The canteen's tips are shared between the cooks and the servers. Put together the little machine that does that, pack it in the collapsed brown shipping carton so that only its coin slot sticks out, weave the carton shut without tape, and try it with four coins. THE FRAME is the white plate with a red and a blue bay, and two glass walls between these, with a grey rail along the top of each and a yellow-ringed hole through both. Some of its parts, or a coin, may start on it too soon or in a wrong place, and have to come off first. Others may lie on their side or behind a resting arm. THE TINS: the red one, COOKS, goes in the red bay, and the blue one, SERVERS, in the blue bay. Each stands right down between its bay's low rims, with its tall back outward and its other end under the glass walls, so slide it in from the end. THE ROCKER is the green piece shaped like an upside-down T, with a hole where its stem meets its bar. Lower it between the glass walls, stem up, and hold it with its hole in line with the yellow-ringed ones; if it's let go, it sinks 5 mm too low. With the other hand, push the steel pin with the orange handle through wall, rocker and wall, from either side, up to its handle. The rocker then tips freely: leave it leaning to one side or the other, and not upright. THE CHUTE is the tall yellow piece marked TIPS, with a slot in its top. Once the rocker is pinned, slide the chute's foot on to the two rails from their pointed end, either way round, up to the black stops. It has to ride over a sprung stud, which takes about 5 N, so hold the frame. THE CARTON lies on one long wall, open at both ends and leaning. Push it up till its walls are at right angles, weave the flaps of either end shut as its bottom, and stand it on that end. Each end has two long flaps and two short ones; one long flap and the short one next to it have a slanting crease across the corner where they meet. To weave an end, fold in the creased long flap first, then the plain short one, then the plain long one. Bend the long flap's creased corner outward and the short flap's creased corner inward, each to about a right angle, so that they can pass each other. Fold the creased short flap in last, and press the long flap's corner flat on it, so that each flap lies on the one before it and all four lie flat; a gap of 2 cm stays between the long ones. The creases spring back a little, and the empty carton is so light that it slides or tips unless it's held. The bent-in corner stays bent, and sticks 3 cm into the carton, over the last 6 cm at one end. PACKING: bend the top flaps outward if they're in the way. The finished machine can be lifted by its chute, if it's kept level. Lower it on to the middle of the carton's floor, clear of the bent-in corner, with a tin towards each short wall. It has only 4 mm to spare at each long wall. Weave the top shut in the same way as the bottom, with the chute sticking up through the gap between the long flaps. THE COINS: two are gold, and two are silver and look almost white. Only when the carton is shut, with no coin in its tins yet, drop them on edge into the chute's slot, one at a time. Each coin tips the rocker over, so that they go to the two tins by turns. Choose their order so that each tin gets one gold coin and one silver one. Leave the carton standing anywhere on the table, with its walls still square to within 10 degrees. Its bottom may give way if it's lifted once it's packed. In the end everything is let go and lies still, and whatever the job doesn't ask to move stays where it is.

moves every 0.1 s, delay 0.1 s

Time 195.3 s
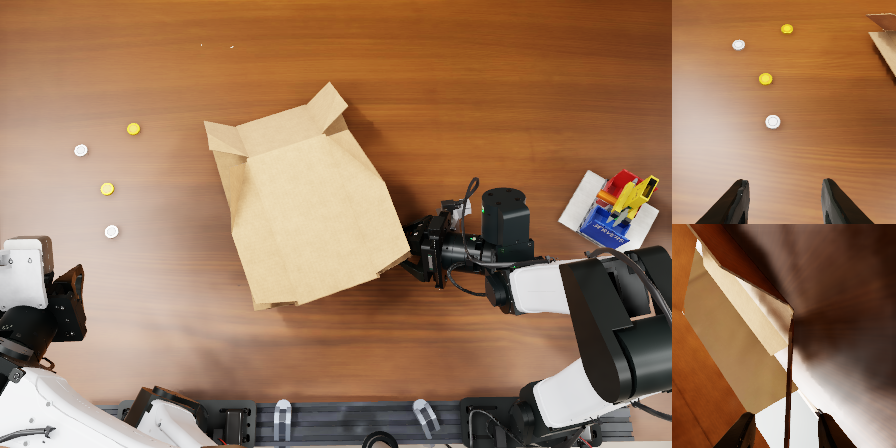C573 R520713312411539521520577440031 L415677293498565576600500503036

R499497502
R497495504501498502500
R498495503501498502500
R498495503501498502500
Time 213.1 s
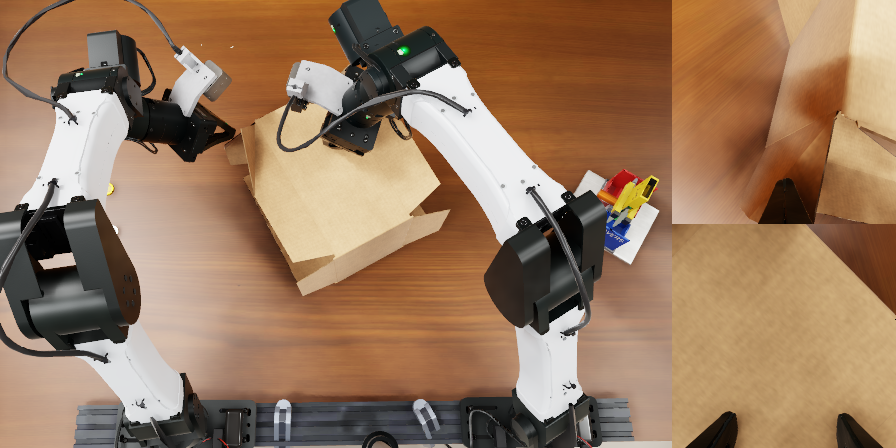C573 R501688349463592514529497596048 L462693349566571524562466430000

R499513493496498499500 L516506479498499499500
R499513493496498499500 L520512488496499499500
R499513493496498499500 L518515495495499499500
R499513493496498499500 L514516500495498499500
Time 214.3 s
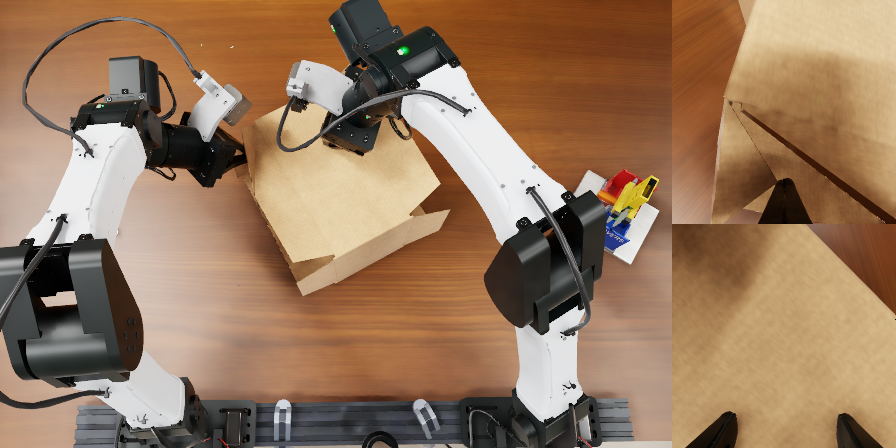C573 R501688349463592514529497596048 L469693341567570523561465429000

R499513493496498499500 L494503500
R499513493496498499500 L494503500
R499513493496498499500 L494503500
R499513493496498499500 L494503500
R499513493496498499500 L494503500
R499513493496498499500 L496503500
R499513493496498499500 L497503501
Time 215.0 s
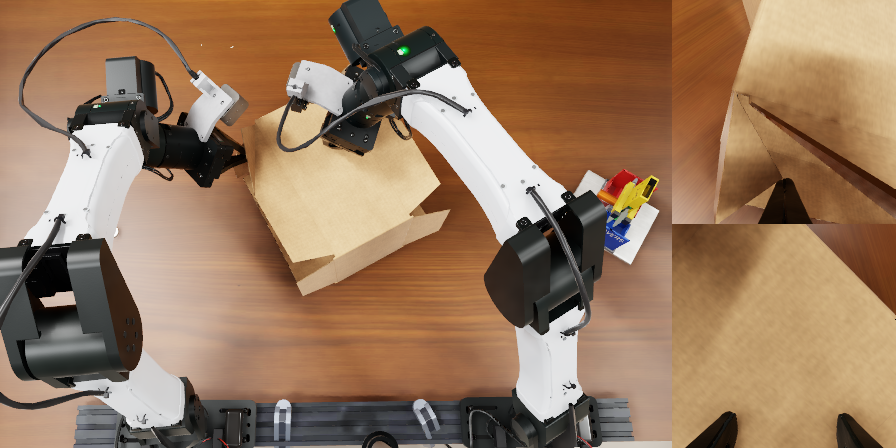C573 R501688349463592514529497596048 L468693341567570524561465429000

R499513493496498499500 L498503500
R499513493496498499500 L498503500
R499513493496498499500 L498503500
R499513493496498499500 L498503500
R499513493496498499500 L498503500
R499513493496498499500 L499503500
R499513493496498499500 L499502501
R499513493496498499500 L499502501
R499513493496498499500
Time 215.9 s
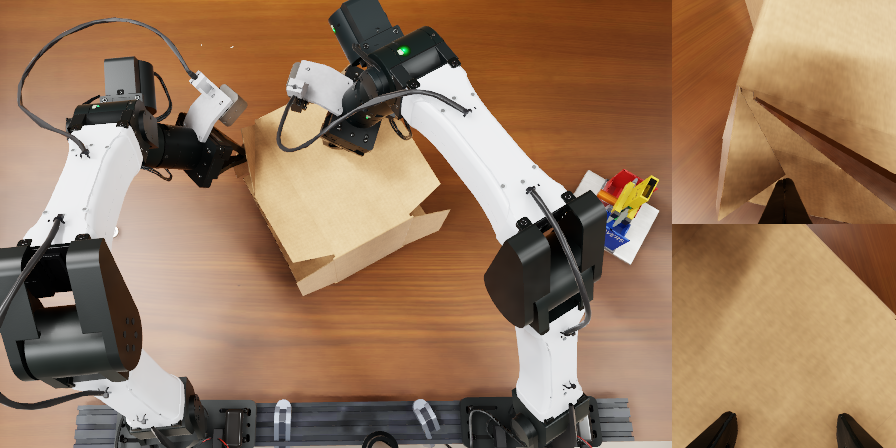C573 R501688349463592514529497596048 L468693341567571524562465430000

R499513493496498499500
R499513493496498499500
R500513493496498499500
R499513493496498499500
R499513493496498499500
R499513493496498499500
R499513493496498499500
R499513493496498499500 L492481503501495500500
R499513493496498499500 L485461504503490500500
R499513493496498499500 L480451504504486500500
R499513493496498499500 L481445501505484500500
R500513493496498499500 L495467501502488500500
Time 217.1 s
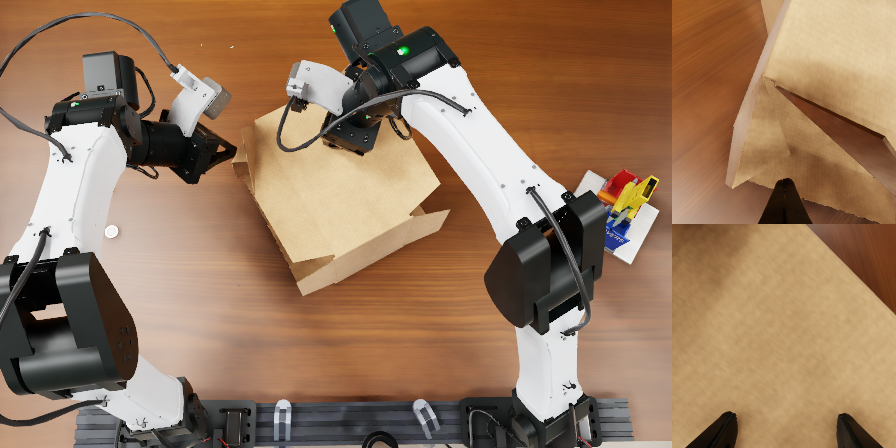C573 R501688349463592514529497596048 L463686340564571528568464436000

R499513493496498499500 L507491503500492499500
R499513493496498499500 L518497505499495499500
R499513493496498499500 L527495501498497499500
R499513493496498499500 L531491499497498499500
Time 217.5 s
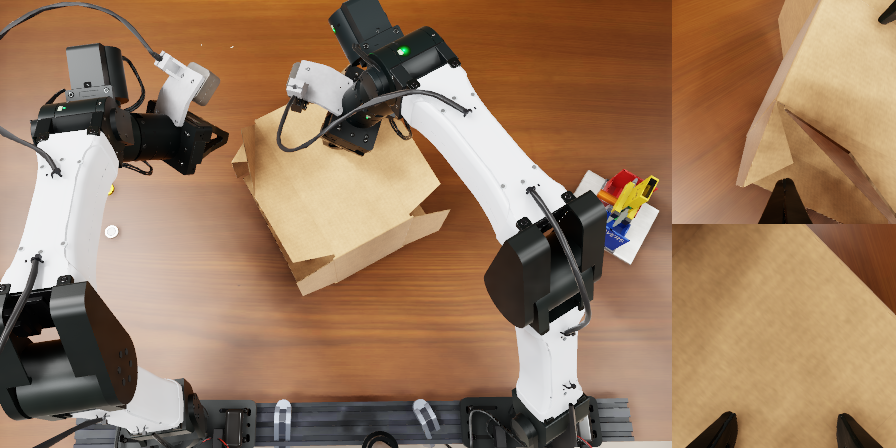C573 R501688349463592514529497596048 L463681342561571535573466441000

R499513493496498499500 L528489498
R499513493496498499500 L523487499
R499513493496498499500 L517486500
R499513493496498499500 L516489500
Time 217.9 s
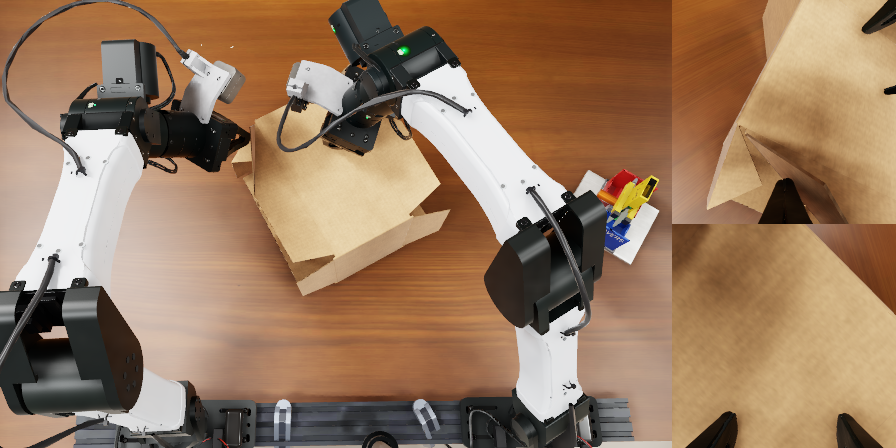C573 R501688349463592515529497596048 L470681342560573533574464444000

R499513493496498499500 L516491499503500498500
R499513493496498499500 L517493498503501498500
R499513493496498499500 L517496495
R499513493496498499500 L516498494
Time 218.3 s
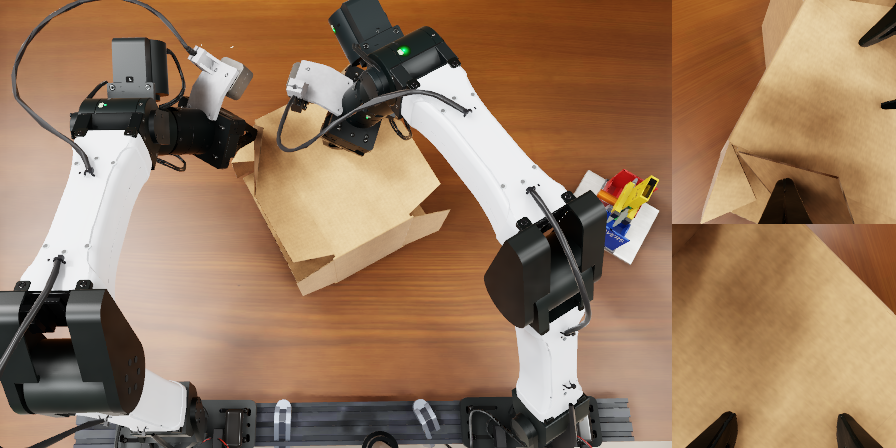C573 R501688349463592514529497596048 L472681344560572535575465444000

R499513493496498499500 L517500494
R499513493496498499500 L517500494
R499513493496498499500 L515499493
R499513493496498499500 L512498493
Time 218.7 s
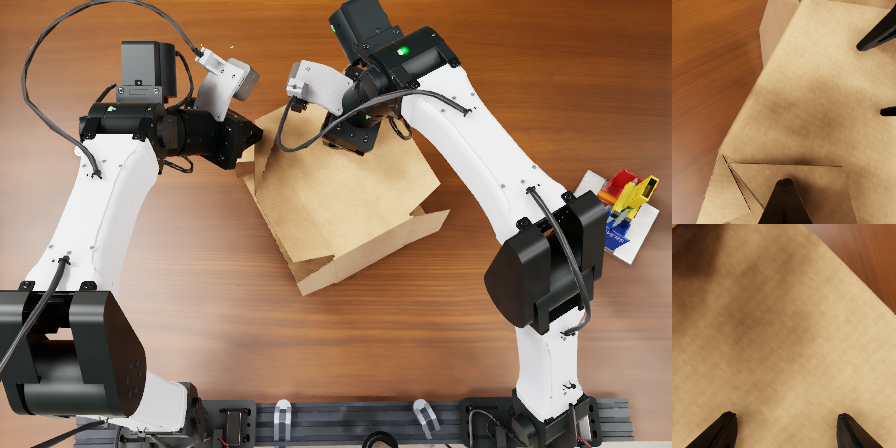C573 R501688349463592514529497596048 L474682344560572536575466444000

R499513493496498499500 L511498492
R500513493496498499500 L511498492
R499513493496498499500 L511498492
R499513493496498499500 L511498492
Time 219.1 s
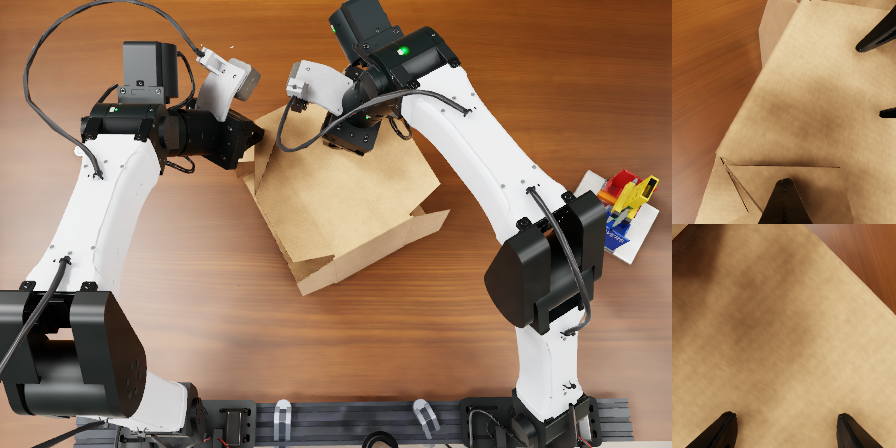C573 R501688349463592515529497596048 L474682344560572536575465444000

R499513493496498499500 L511498492
R499513493496498499500 L508498494
R499513493496498499500 L504498497
R499513493496498499500 L501498499
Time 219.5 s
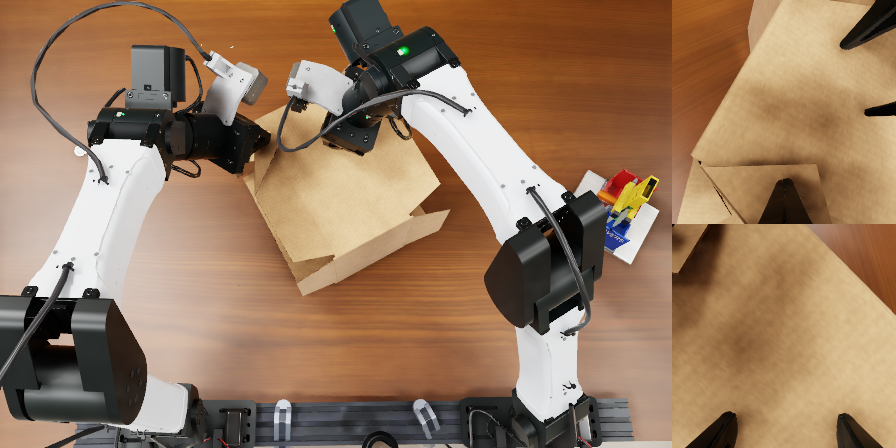C573 R501688349463592515529497596048 L477682343561572535574465443000

R499513493496498499500 L501498499
R499513493496498499500 L501498499
R499513493496498499500 L501498499
R499513493496498499500 L501498499
R499513493496498499500 L501498499
R499513493496498499500
R499513493496498499500
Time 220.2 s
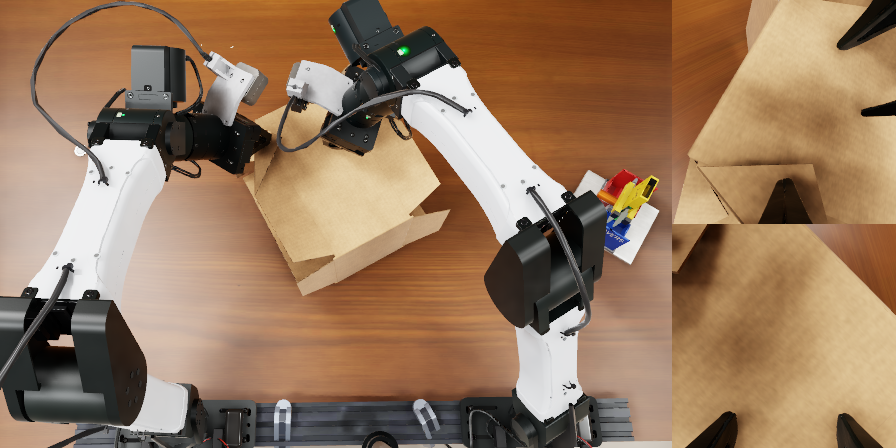C573 R501688349463592515529497596048 L477681342561571535574464443000

R499513493496498499500
R499513493496498499500
R499513493496498499500 L496480502503500500500
R499513493496498499500 L492461504505499500500
R499513493496498499500 L491455499505496501500
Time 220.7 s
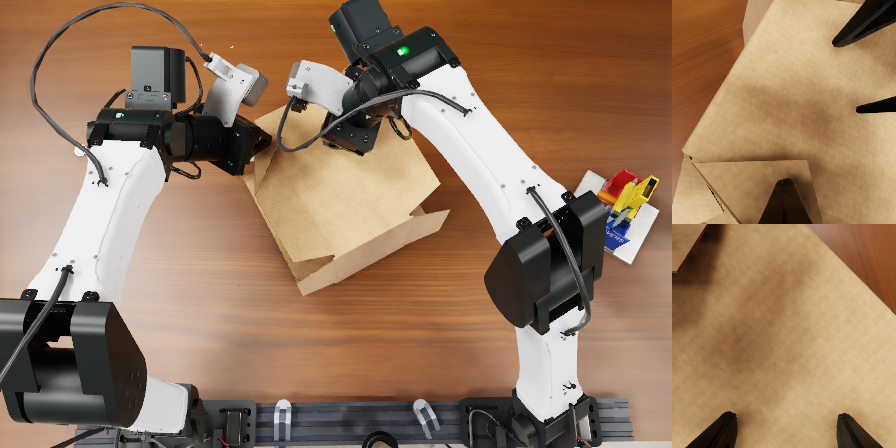C573 R501688349463592515529497596048 L477681342561571534574464443000

R499513493496498499500 L491454496506493502500
R499513493496498499500 L496464476501485505500
R499513493496498499500 L499471464497477508500
R500513493496498499500 L504484450496469506500
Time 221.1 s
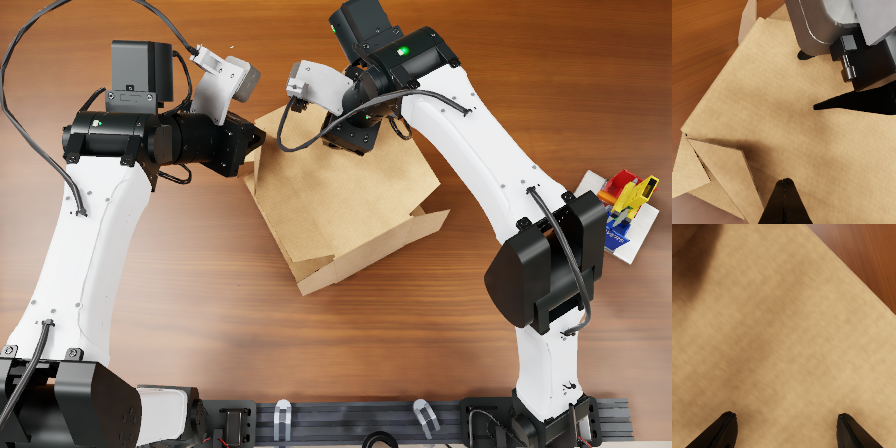C573 R501688349463592515529497596048 L478667335558571539577466447000

R499513493496498499500 L503497445496462504500
R499513493496498499500 L498515452497461501500
R499513493496498499500 L494524463500462498500
R499513493496498499500 L491529485499468498500
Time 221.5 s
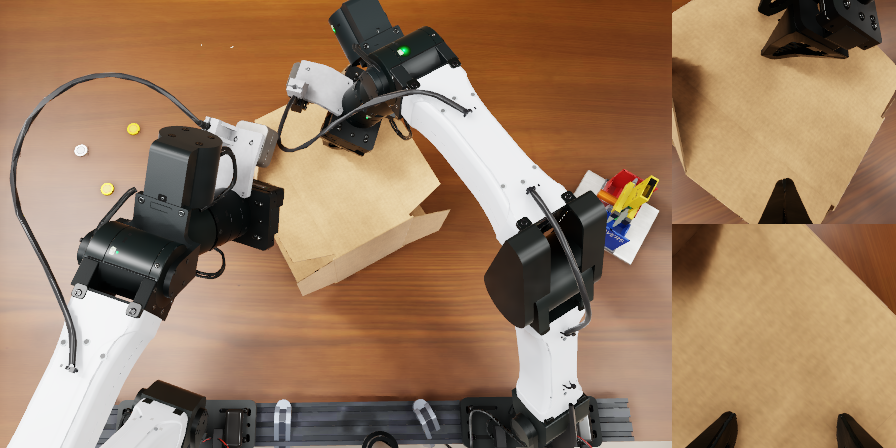C573 R501688349463592515529496596048 L484664315548572550587467463000

R499513493496498499500 L491528501499475499500
R499513493496498499500 L492530514499481501500
R500513493496498499500 L494536515498487503500
R499513493496498499500 L491538511499491504500
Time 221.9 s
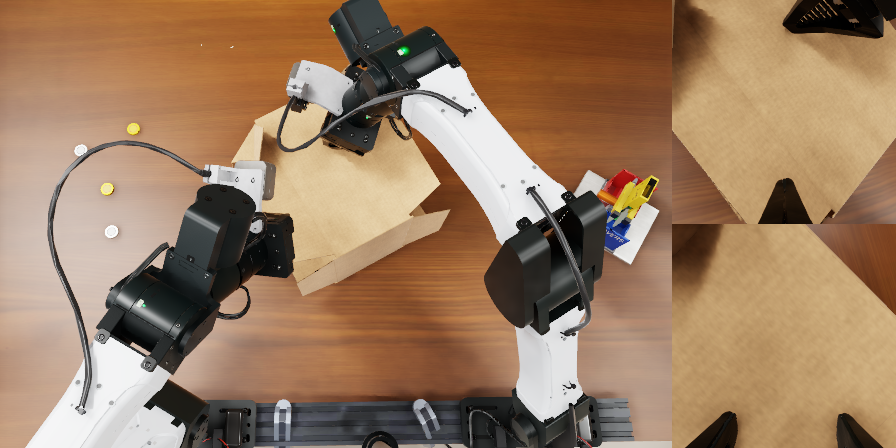C573 R501688349463592515529496596048 L486672309541569560591462482000

R499513493496498499500 L489540506498494504500
R499513493496498499500 L489540504499495504500
R499513493496498499500 L492538505500496504500
R499513493496498499500 L498537508499496504500
